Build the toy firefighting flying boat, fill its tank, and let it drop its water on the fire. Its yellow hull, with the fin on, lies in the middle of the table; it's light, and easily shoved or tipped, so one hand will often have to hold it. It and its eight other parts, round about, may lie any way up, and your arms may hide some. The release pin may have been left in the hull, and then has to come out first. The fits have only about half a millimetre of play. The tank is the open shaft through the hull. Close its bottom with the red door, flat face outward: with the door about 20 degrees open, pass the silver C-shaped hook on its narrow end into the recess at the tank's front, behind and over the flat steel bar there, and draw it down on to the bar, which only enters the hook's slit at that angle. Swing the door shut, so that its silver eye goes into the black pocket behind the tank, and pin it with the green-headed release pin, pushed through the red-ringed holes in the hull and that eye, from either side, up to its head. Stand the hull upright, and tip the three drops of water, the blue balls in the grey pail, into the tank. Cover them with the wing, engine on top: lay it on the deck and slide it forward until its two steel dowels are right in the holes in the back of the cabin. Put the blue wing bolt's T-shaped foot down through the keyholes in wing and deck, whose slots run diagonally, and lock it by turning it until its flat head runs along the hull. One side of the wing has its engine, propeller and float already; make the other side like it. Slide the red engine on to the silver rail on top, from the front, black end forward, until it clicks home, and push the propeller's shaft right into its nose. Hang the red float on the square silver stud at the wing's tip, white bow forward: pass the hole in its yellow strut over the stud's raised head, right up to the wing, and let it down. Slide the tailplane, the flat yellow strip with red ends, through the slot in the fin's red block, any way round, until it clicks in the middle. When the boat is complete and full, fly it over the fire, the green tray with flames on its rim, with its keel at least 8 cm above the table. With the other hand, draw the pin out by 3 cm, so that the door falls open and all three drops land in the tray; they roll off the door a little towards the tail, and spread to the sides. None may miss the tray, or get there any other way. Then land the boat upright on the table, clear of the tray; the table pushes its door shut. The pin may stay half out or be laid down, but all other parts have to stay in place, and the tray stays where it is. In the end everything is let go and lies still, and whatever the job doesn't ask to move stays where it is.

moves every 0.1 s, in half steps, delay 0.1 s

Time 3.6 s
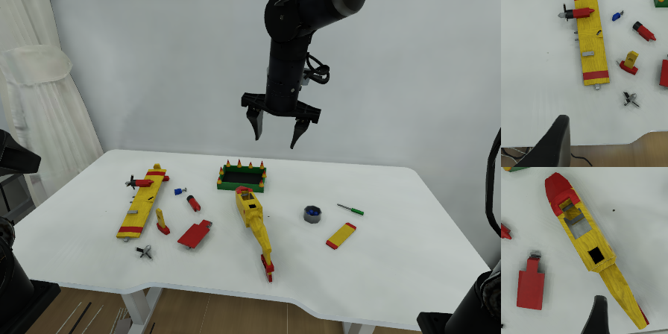C530 R512559375497597526594512467067 L418541328512565575599500484100

R454542520500504498500
R452548516500504498500
R449552515499504496500
R453546514
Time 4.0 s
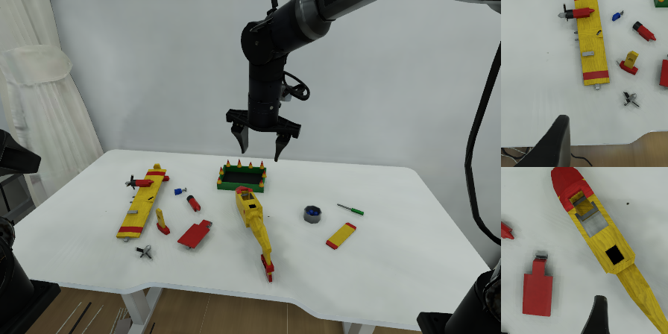C530 R505568377499597523593509464067 L418541328512565575599500484100

R453552510500502498500
R451556508500504498500
R457548508
R454550506501502496500
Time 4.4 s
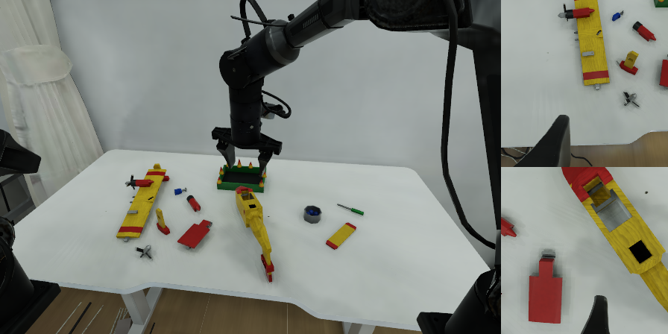C530 R498578377502598521592506462067 L418541328512565575599500484100

R448554507501502496500
R456544506
R452544504499502496500
R444544507
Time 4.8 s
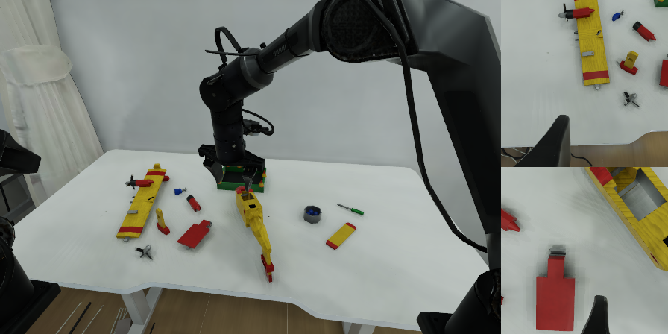C530 R490587377504598520592504461067 L418541328512565575599500484100

R451534508502502498500
R452540502501502496500
R449546499499504494500
R458540499501502494500
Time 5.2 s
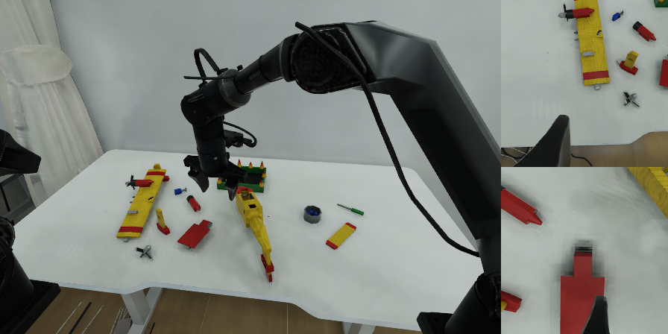C530 R480595378504598520592504460067 L418541328512565575599500484100

R459544493499502494500
R461546491501502494500
R463542493501504494500
R469538492501502494500
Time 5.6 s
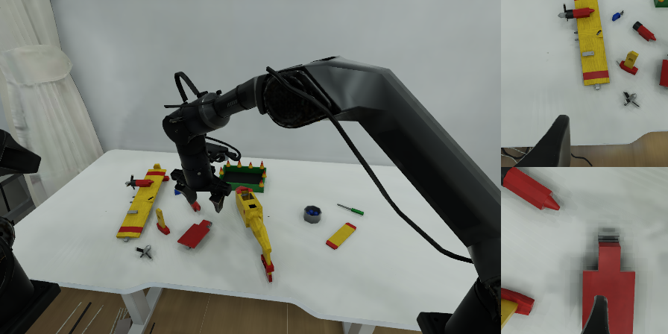C530 R473603376506598519591502459067 L418541328512565575599500484100

R477530493
R483524494
R485520496501502496500
R490514497
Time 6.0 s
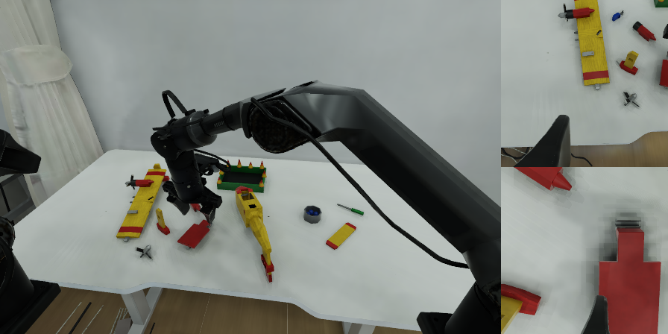C530 R469609374508598519591501458067 L418541328512565575599500484100

R492510497
R494508497
R494508499
R494510497
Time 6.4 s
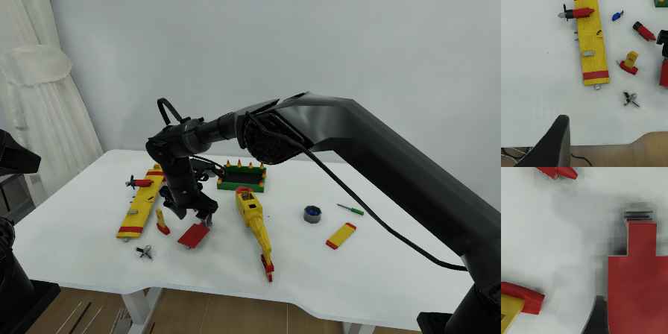C530 R467611373508598518591500458067 L418541328512565575599500484100

R496510499
R498504498
hold
R503496504
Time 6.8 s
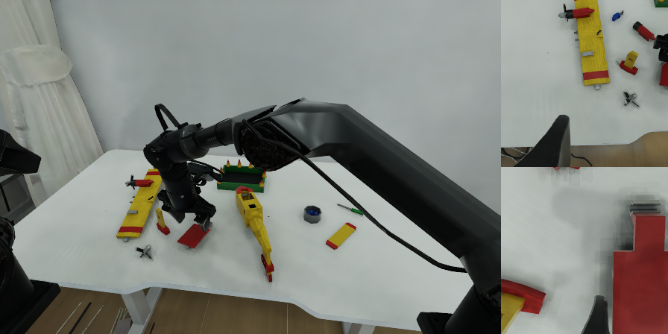C530 R467613372508598518591500458067 L418541328512565575599500484100

R503496504
R503496504
R503496504
hold
hold
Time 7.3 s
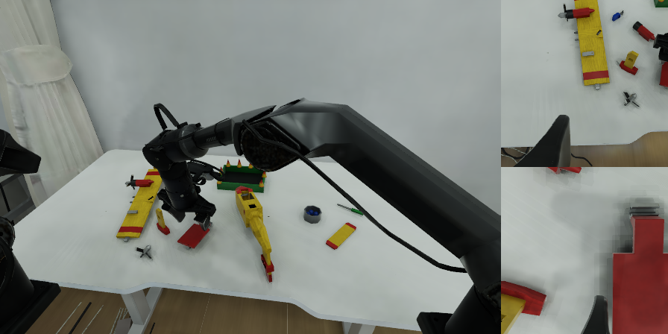C530 R467612373509598519591500458067 L418541328512565575599500484100

hold
hold
R503516504500502498500
R503530510
R506536511
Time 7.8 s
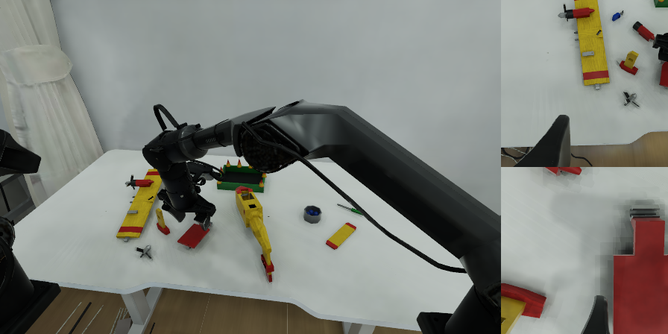C530 R467614373510598519591499458067 L418541328512565575599500484100

R507526509
R505520509
R502516512
R500516514
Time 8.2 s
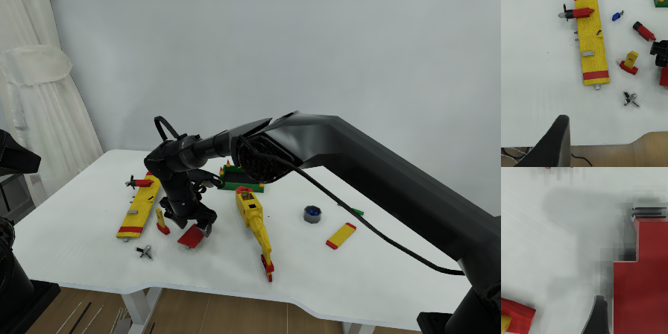C530 R467618373512598518591497458067 L418541328512565575599500484100

R502514514
R502514514
R502514516
R502516516
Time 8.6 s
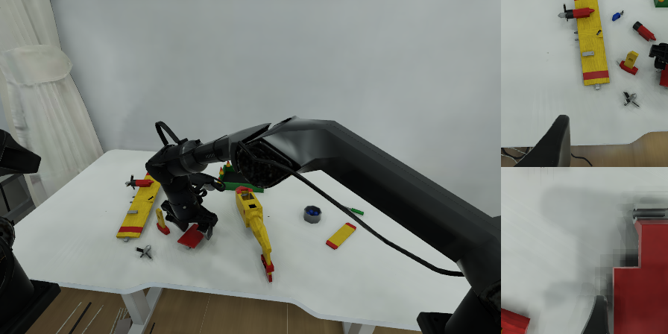C530 R468621373512598518590496458067 L418541328512565575599500484100

R502512514
R500506514
R500502512
R500500512
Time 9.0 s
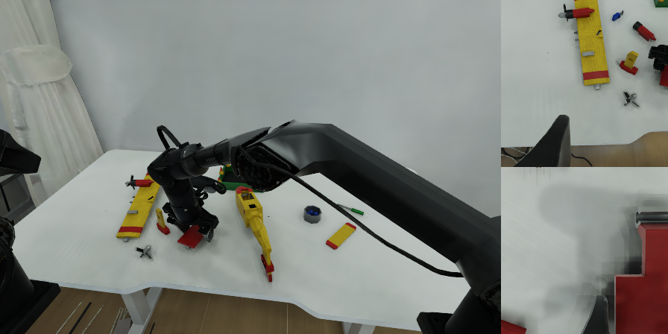C530 R468622374512598518590496457067 L418541328512565575599500484100

R500500512
R500500512
R501500510
R501500506
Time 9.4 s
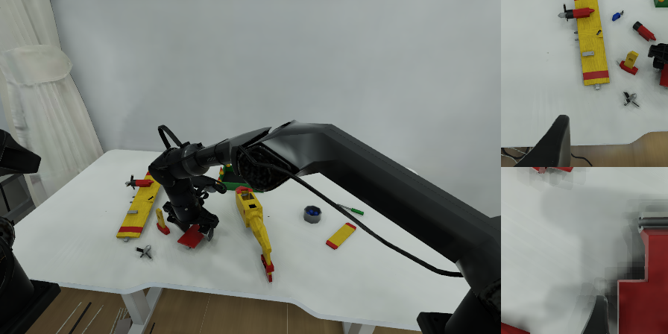C530 R468622375511598519590498457067 L418541328512565575599500484100

hold
hold
hold
hold
R500500498502500500460
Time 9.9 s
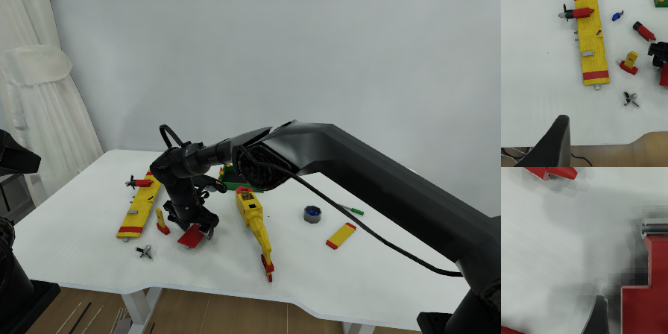C530 R468622375511598519590498457067 L418541328512565575599500484100

R500500498502500500460
R500498498502500500460
R500498498500500500460
R500498498500500500460
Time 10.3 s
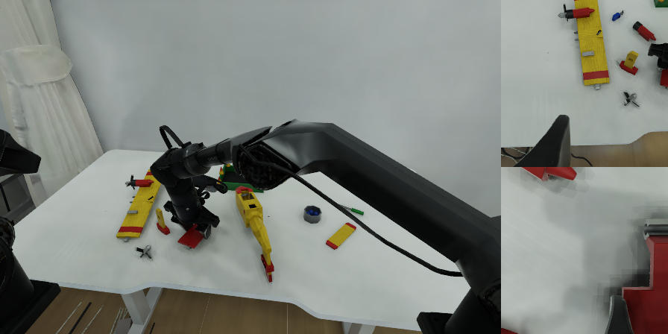C530 R468623375511597519590499457049 L418541328512565575599500484100

R500498498500500500460
hold
hold
hold
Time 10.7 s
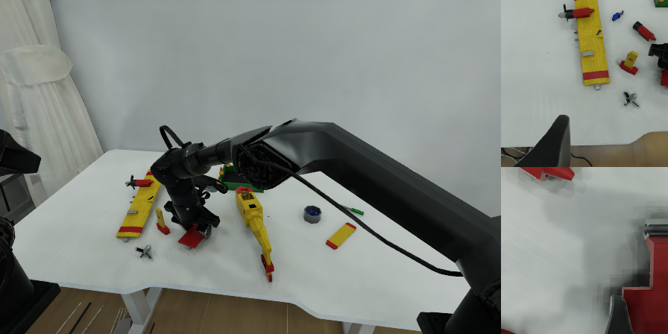C530 R469623375511597519590498457049 L418541328512565575599500484100

hold
R502496498 L497494510501502504460
R504494497500500498490 L493488521503502510460
R502486498 L488476544504506518461
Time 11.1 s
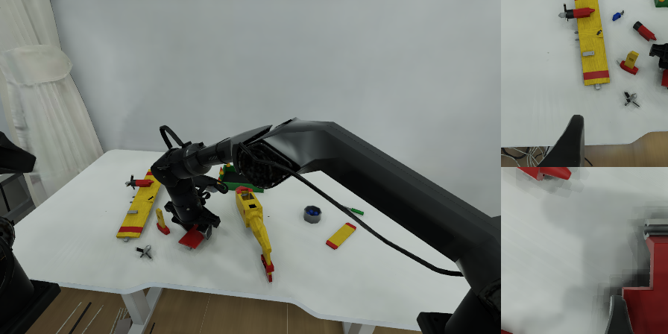C530 R469623375512597519590498457049 L417541329511566575599501484065

R500478498 L486466562507510525480
R498470500 L488460576508514531493
R500468500 L491456582510516533500
R504466501 L495458585511518535500
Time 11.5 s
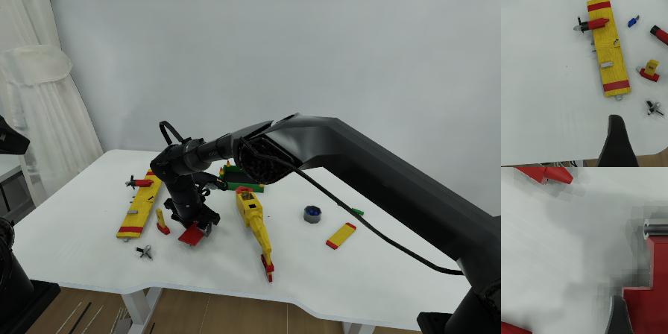C530 R469619375511597520590499457049 L415537339506566575596517478046

R510464503 L499462585511520535500
R517462508498498498490 L505468584510522533500
R519460510498496498490 L509470582510522533500
R522458515496494499490 L515474581510522531500
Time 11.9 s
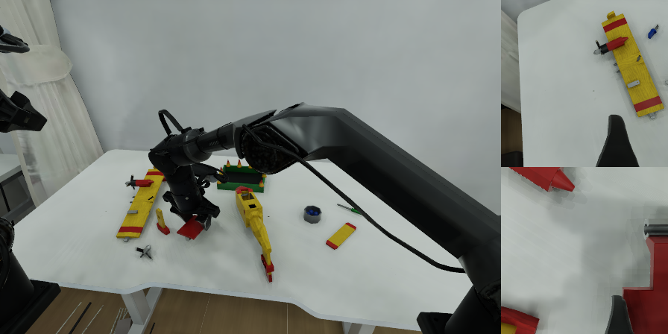C530 R469614376510597520591499458049 L415534352502564577588535468046

R524458515496496499490 L520476578510524531500
R526460513496496499490 L526480577510524529500
R525460509496496499490 L528484575510524527500
R525462509496496499490 L534488574510526527500
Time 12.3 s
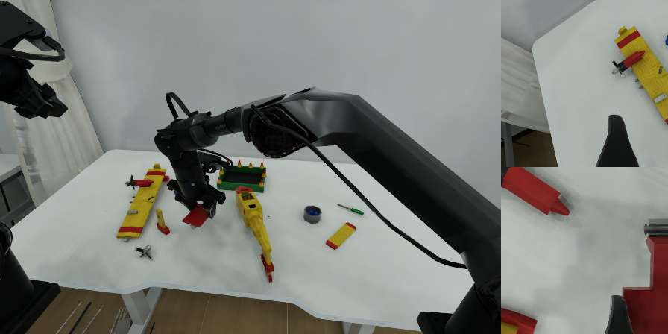C530 R473607379510597520592499460049 L418532364501562578576550459046

R525462509496496499490 L538492572510528527500
R525464509496496501490 L543496569509530525500
R526466511496494501490 L547498566509530525500
R530474514496494501490 L551502564509532523500
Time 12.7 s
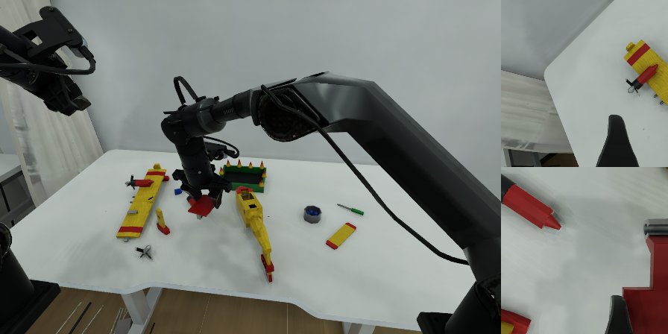C530 R477601381510597520593498462049 L423533374504561579560562449046

R533480518496494501490 L552504562509532523500
R535486522496494501490 L556508557509534523500
R535488522498494502490 L560512555507534521500
R535488524498492502490 L563516550507534521500
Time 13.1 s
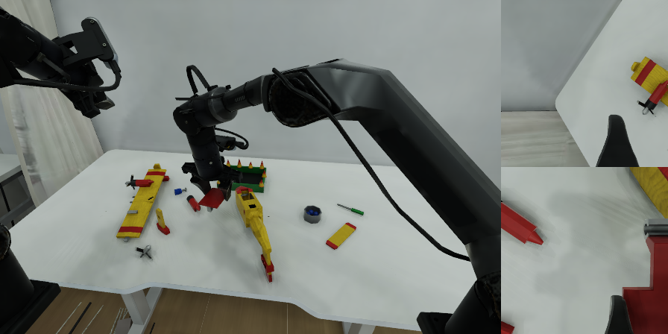C530 R483599384511598519594496465049 L431536383510560579542570442046

R533488524499492504490 L565518548507534519500
R533488524499492504490 L566522544506536517500
R533488522499494504490 L570524541506536517500
R533488520501494504490 L571528535506538515500
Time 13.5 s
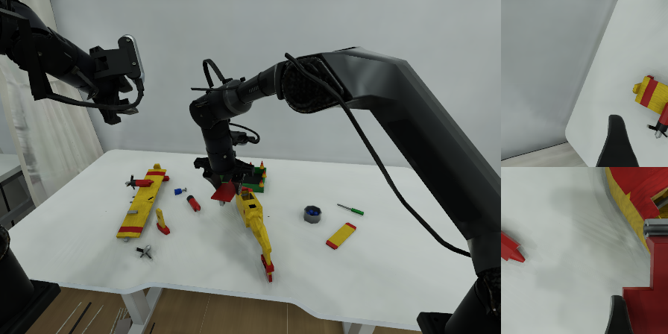C530 R490597388510598519595496468049 L440542390518561577522574436046

R533488520501494504490 L573532533506538515500
R535488520501492504490 L574534527504538514500
R535488522500492502490 L576538522504538514500
R537488519500492502490 L575540518504538514500
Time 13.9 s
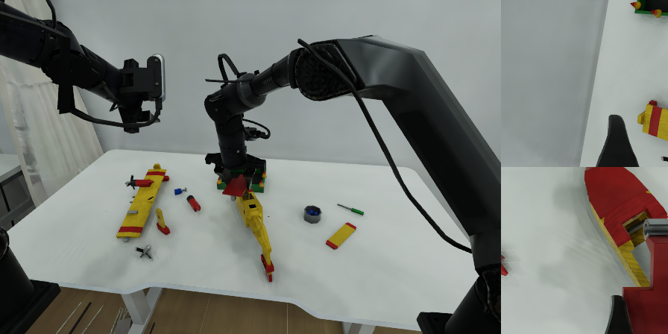C530 R496596391509598519596496472049 L450549394528563573502575434046

R537488517498494502490 L576544514504538512500
R537488517501494504490 L576546508503538510500
R537488517501494504490 L577548502503540508500
R536490515501492504490 L576550498503540508500
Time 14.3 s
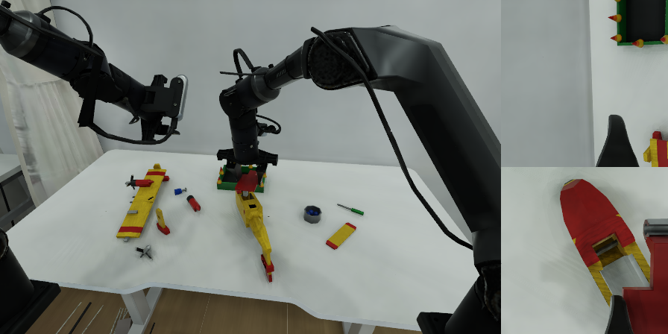C530 R503594393509598519597496475049 L461558396538566565482574436046

R536490515501492504490 L576552494503540506500
R538490513501492504490 L575554488501538504500
R538488513501494504490 L573554484498536502500
R524490511 L553534489500524500500
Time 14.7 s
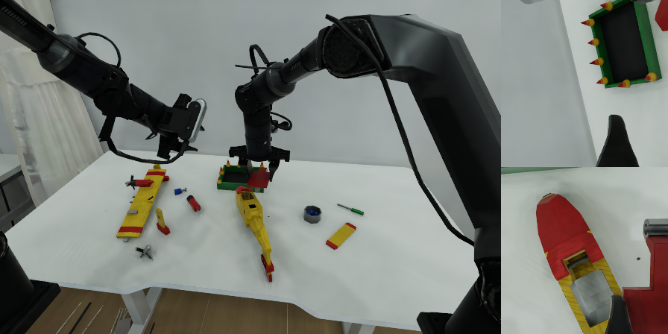C530 R510593395508598519598496478049 L472569394548568555466572440046

R521494509501496504490 L551534485500526502500
R523496509500494502490 L554542479500532502500
R519496508 L544532484498524500500
R522502511 L547538476498528500500
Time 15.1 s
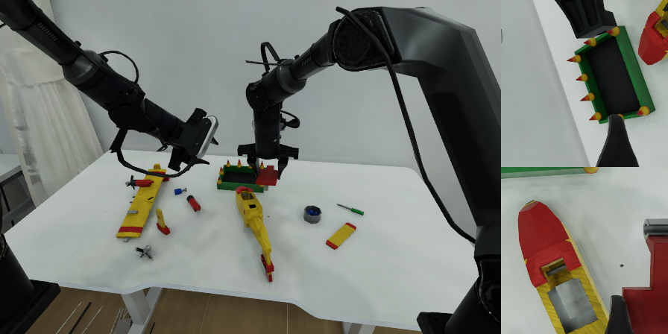C530 R514592396508598519598496481049 L478576391554570547455571445046

R524510513503496504490 L553544471498530498500
R517508510 L543534476498524498500
R518512512 L544538470498526498500
R520516516502496502490 L548542464498530498500
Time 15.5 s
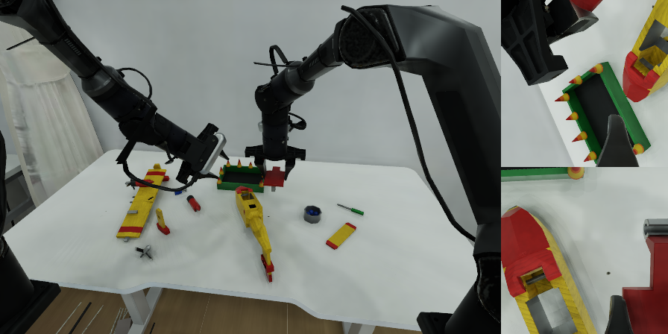C530 R518594397507598520598497482049 L484583387559571538448569450046

R516512514 L541534471498526498500
R520518514 L539538463496528497500
R524526511500496500490 L543544458496530497500
R519524510 L538536463496524497500
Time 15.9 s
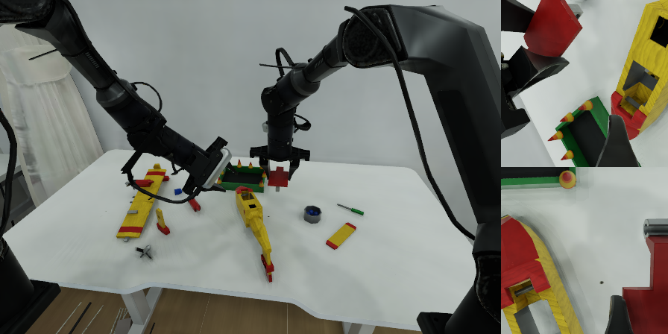C530 R521596399506598521598498483049 L489590381564572526441568456046

R521526509500494500490 L537538457496526497500
R521526509 L534536455495526495500
R521526509 L531534458495526495500
R519524508 L527530460495522495500
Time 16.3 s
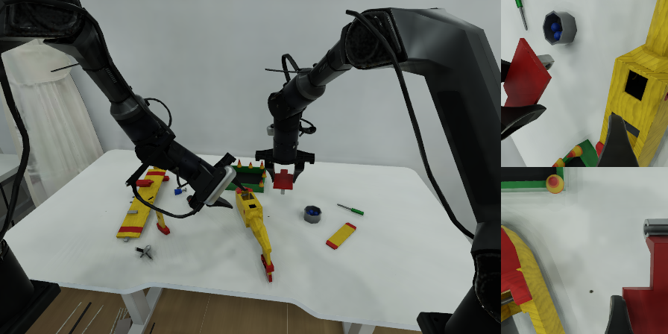C530 R525599400506598521599498484049 L493597374568572515437568462046

R517522506500496500490 L524524465495518495500
R515520506 L522520469496516497500
R513518504 L519516473496514497500
R511516505 L518512480497512496500
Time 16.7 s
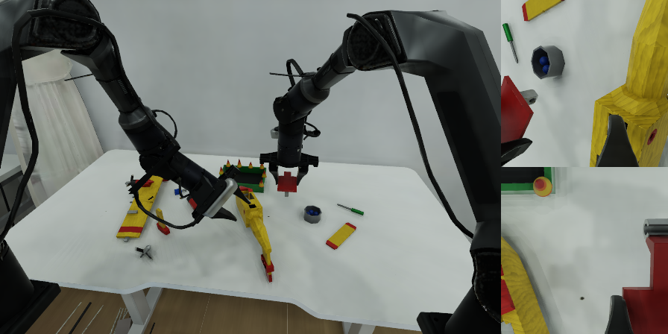C530 R527601400505598521599498485049 L496601369570571507435567465046

R509514505 L514510482497510496500
R509512505 L514508484497508496500
R508512503500496500490 L512508482497508496500
R508514503 L514508482497508496500
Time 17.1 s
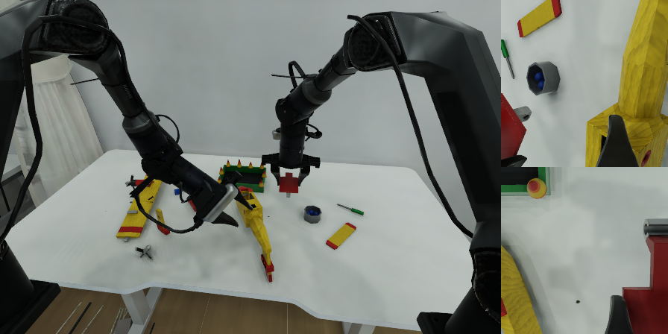C530 R528602400505598522599498485049 L497603367571571503434567467046

R508512503 L512508484497508496500
R506510503 L511504489500506498500
R504510503 L509502493
R503508504 L507500495
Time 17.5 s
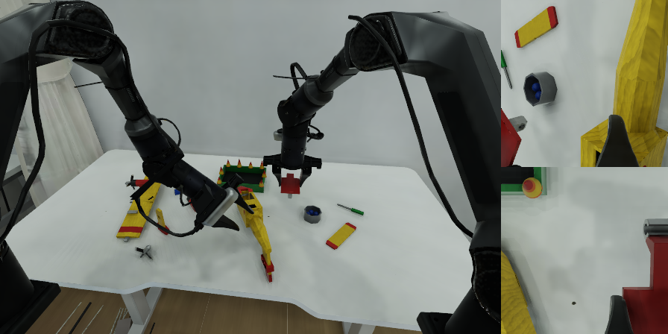C530 R529602401505597522599498486049 L497604365571570501433568468046

R503508504 L508500497
R500506502 L508500497
R500502502 L508500497
R498500502 L506500497
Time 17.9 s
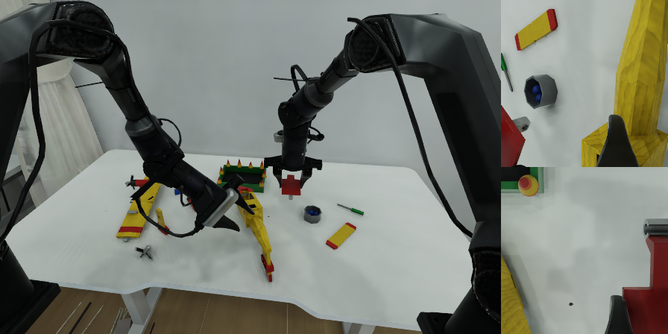C530 R529603400505598521599498487049 L498604365571570501433568469046

L504498499
hold
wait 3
L514510500
L526518501498500498500
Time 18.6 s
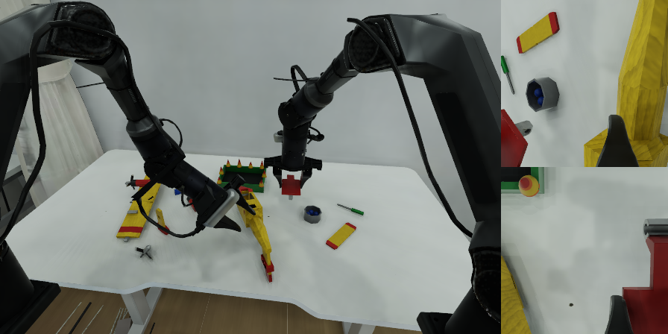C530 R529604401505598521599498487049 L499604365571570500433568469046

L531520502
L520514501
L516512502
L514514502
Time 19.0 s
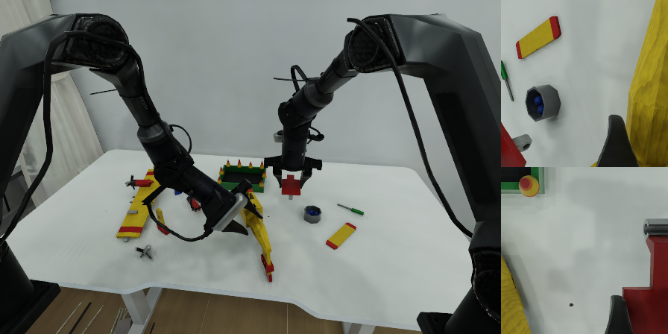C530 R529603401505598521599498487049 L503607365572569499434568469046

L514514502
L508512501
L508510501
L510512501
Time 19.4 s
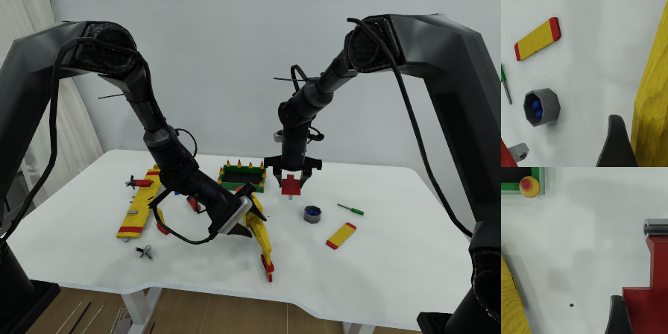C530 R529603401505598521599498487049 L505609365572569499434568469046

L512512502
L508510503
L502508502
L498504502
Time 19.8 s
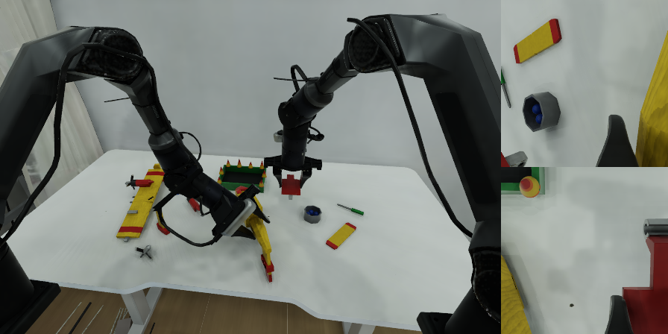C530 R529603401505598521599498487049 L507610365572569499434569469046

hold
hold
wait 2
L498502502502498500460
L498502502500498500460
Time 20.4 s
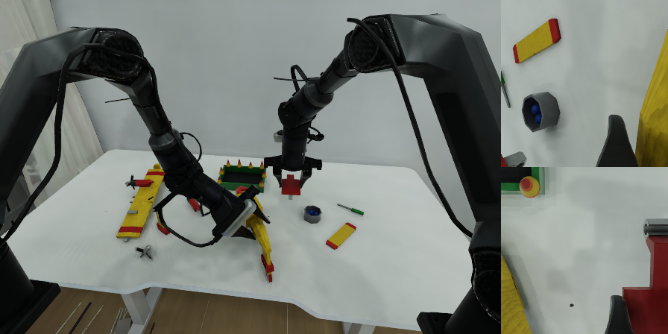C530 R529603401505598521599498487049 L507610365572569500434569469031

L498502500500500500469
L498502498500500500470
L498502498500500500470
L498500498500500500470
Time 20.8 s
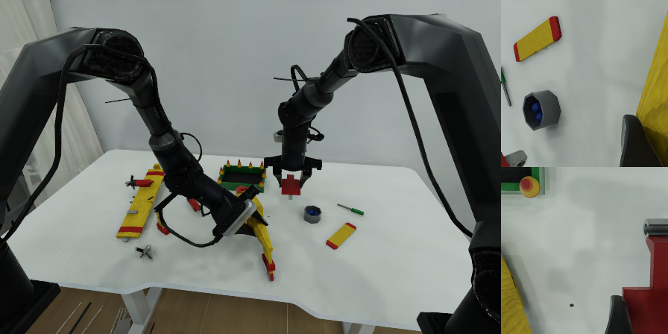C530 R529603401505598521599498487049 L507610365572569500434569469030

hold
hold
hold
hold
R505494489498500500490 L500492500
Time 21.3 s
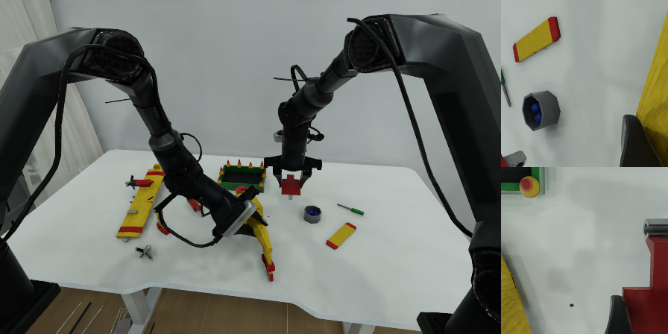C530 R529603401505598521599498487049 L507611365572569500434569470030

R511488476494500501490 L502484500
R516474454488498502490 L500468498
R522460435484496504490 L500452500
R510448420481494507490 L504440497504504499490
